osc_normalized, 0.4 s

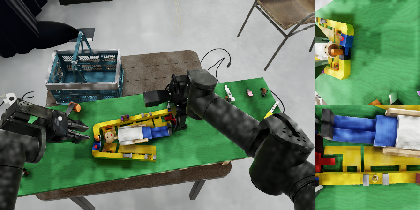R 578 -97 150, -1 17 -99, 100 7 0, 88. L 535 213 226, 5 -64 -77, 100 8 0, 27. Camera 143 37 937, 54 -9 -84, -17 -99 0

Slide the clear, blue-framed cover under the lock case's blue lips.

[0.000, 0.005, 0.003, 0.000, 0.000, 0.000, -0.99, 0.000, 0.000, 0.000, 0.000, 0.000, 0.000, 0.47]
